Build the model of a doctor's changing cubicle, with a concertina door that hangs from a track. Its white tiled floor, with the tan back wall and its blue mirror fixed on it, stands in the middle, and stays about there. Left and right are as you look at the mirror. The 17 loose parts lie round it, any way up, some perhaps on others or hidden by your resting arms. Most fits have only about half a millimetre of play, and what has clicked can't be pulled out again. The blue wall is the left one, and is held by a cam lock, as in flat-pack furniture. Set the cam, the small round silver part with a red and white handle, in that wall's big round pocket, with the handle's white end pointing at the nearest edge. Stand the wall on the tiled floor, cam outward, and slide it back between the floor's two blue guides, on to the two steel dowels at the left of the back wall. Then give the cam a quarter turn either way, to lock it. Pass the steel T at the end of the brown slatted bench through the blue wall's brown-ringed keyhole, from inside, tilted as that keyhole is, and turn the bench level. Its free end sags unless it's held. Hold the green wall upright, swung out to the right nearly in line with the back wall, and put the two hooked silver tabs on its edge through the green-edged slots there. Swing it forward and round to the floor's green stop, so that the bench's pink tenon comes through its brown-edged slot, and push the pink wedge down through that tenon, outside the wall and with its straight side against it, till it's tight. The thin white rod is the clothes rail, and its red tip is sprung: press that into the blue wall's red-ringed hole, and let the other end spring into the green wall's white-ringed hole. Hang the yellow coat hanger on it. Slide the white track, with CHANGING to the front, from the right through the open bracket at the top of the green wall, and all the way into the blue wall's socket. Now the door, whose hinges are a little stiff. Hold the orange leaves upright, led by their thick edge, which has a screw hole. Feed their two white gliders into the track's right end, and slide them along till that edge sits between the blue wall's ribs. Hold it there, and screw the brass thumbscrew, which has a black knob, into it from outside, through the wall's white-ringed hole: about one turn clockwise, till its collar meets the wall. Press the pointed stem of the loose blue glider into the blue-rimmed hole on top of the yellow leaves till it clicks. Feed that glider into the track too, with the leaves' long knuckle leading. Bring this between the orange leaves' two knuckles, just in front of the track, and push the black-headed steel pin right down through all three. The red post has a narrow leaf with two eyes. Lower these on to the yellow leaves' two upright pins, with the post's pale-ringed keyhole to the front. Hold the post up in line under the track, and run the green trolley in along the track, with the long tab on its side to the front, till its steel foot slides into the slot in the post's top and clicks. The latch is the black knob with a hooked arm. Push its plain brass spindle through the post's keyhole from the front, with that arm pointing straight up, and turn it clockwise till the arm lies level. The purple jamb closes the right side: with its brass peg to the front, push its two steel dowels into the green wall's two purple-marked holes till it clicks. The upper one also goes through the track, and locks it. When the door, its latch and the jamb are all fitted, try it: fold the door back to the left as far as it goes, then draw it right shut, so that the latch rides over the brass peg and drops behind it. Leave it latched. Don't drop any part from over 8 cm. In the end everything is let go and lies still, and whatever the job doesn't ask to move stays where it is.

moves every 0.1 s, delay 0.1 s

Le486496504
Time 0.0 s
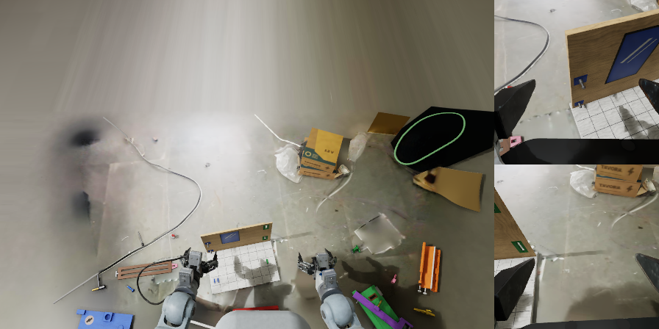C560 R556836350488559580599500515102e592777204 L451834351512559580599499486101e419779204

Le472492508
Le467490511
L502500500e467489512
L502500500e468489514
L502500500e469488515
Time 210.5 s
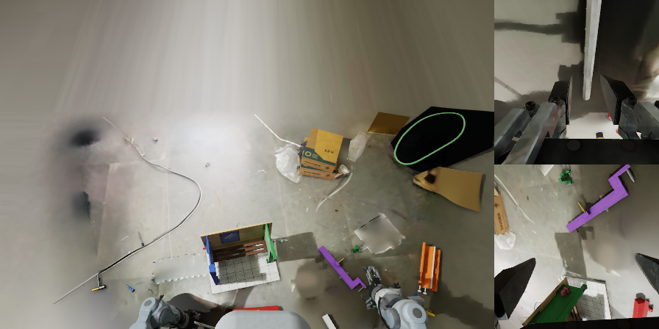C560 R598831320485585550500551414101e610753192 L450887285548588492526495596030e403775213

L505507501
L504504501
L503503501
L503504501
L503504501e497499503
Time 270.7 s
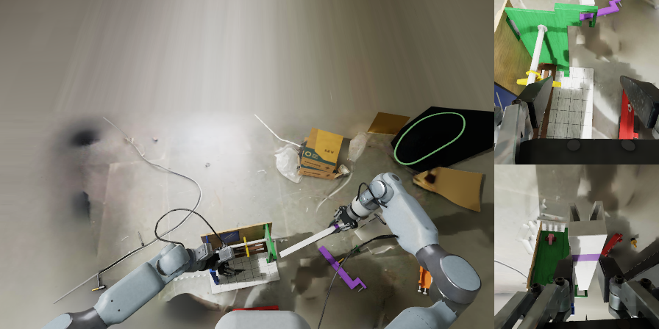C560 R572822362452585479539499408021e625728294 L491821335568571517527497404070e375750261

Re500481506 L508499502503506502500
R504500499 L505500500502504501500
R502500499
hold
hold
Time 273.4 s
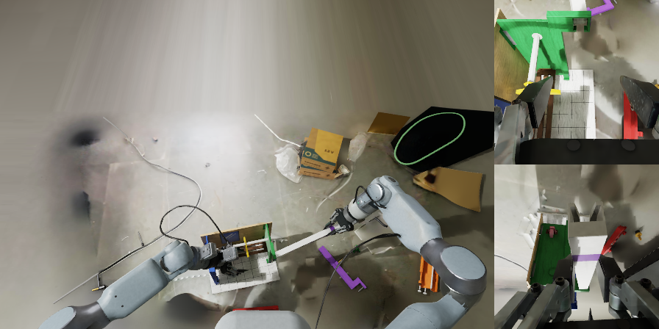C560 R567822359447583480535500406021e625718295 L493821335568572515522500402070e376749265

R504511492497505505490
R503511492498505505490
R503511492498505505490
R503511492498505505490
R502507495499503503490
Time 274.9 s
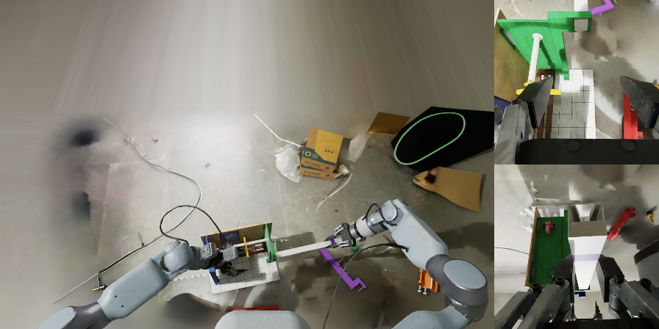C560 R567831351432571485521500402021e629724289 L493821335568572515522500402070e376749265

R502501499
R501501499
R501501499
R502501499
R502501499
R502501499
R502501499
R502501499
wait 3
R497501498
R494502497
R493502497
R493502496
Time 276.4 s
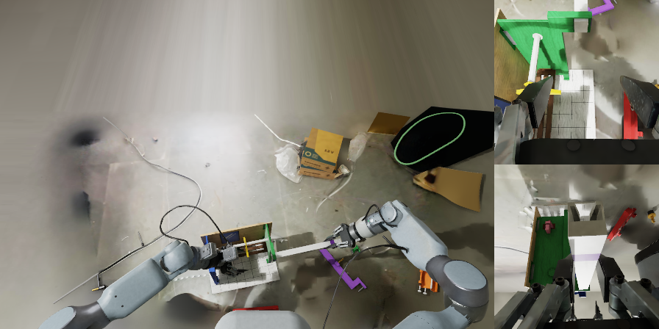C560 R566832351431571485521500402021e629724289 L493821335568572515522500402070e376749265

R493502496
R492502495499501500490
R495501496
R498501497
hold
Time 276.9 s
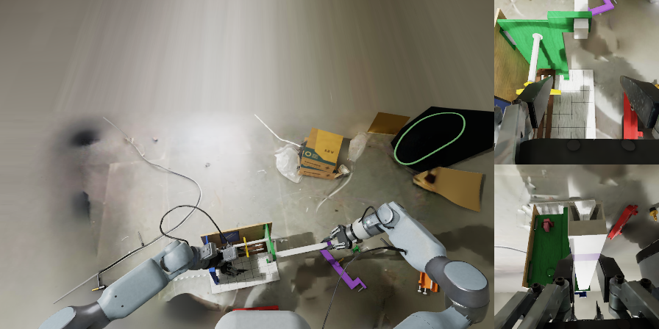C560 R564832350431571486520500402021e629724288 L493821335568572515522500402070e375749264

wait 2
R492500497 L492501496500500499500
R487500496 L485502492
R489500497 L487503493
R489500497 L497500496
R488499497 L502498498
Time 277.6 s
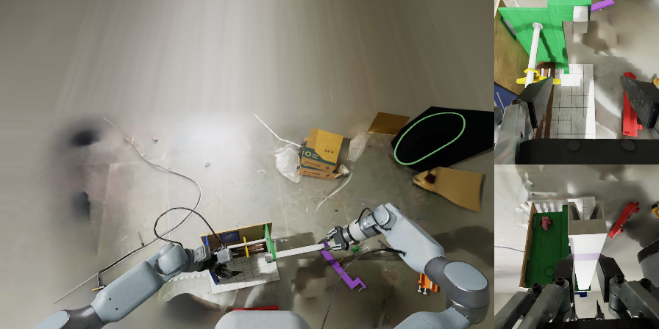C560 R560833349431571486519499402021e629724288 L488822333568572515522500402070e373746262

R488499497 L502498498
R492499498 L501498499
R493499498 L501499499
R492499498
R491499498
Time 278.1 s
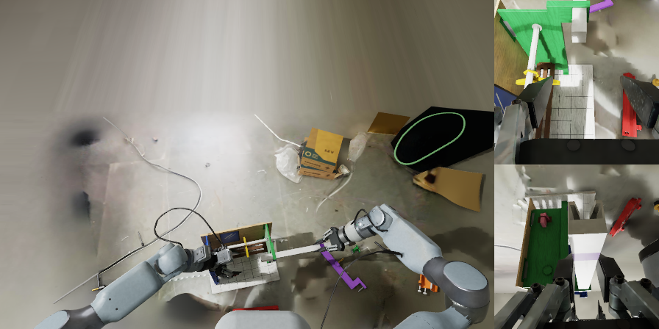C560 R556833348431571486519499402021e629724288 L489822333568571515522500402070e373746262

R491499498
R491499498 Le498495502
R494499499 Le498495502
R497499499
hold
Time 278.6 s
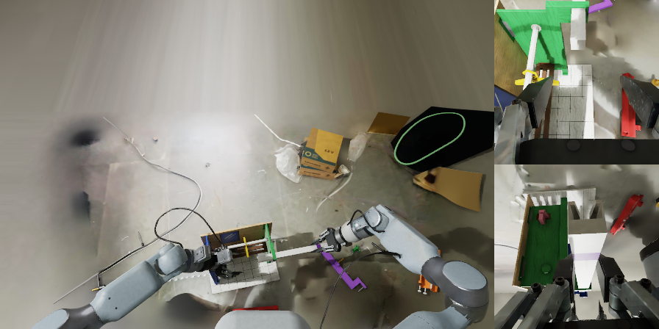C560 R553833347431571486519499402021e629724289 L489822333569571515522500402070e373745262

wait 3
R492499498
R487499497
R485500496
R491500497
R493500498
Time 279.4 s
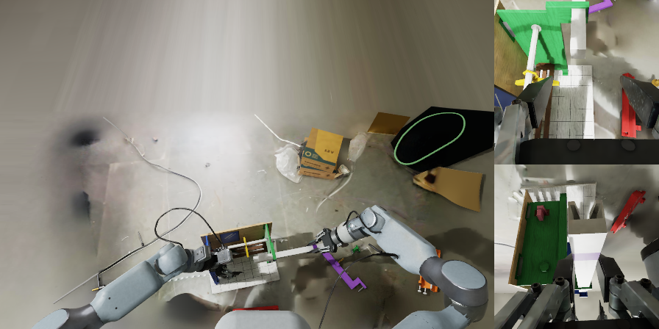C560 R549832346431571486520500402021e629724289 L489822333569571515522500402070e373745262

R493500498
R491499497
R491499497
R492500497
R493500498
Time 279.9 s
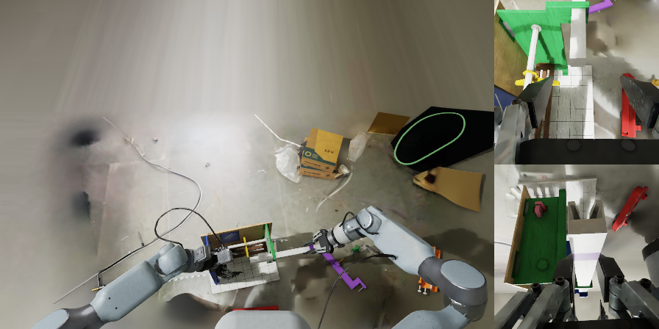C560 R546832346431571486520500402021e628725289 L489822333569571515522500402070e373745262

R495500498
R497500499
hold
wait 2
R495500498
R491500497
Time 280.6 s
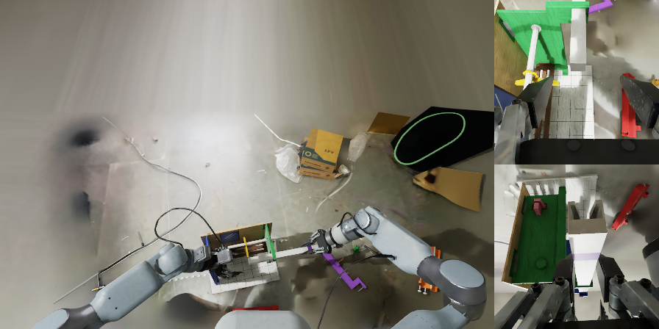C560 R544832346431571486520500402021e628725290 L489822333569571515522500402070e373745262

R490500497
R494500498
R495500498
R493500497
R492500497
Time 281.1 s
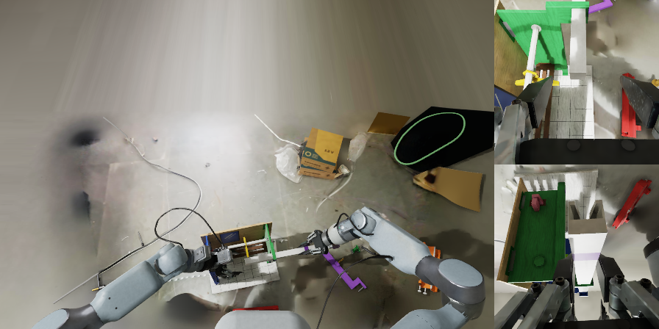C560 R541832345431571486520500402021e628725290 L489822333569571515522500402070e373745262

R492500497
R494500498
R497500498
hold
hold
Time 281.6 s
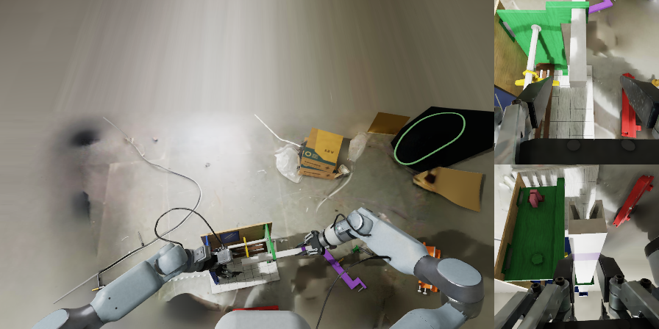C560 R538832344431571486520500402021e627725291 L489822333569571515522500402070e373745262

hold
R496500498
R493500497
R493500497
R493501497
R492501497
R492501497
